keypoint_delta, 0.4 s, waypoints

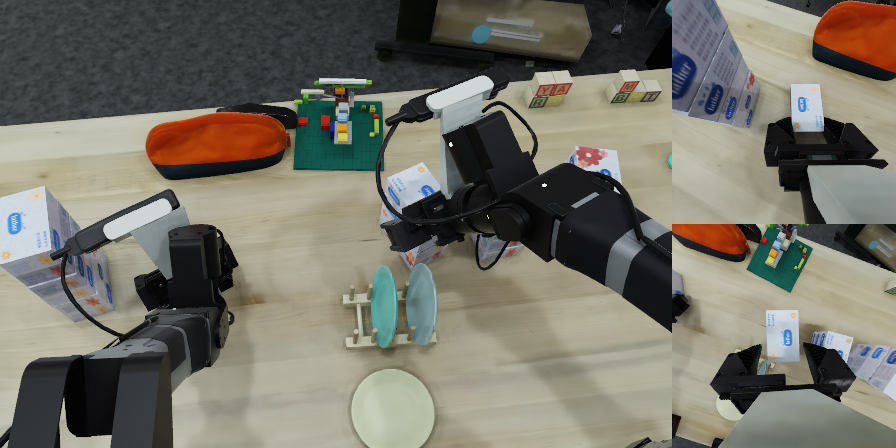R 131 648 383, -26 84 47, 88 0 48, 90. L -240 748 355, -39 66 65, 86 1 51, 57. Camera 768, 0 87 49, 100 0 0

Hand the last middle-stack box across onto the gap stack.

R507474487496499499504499503 L508434479527503495542504532
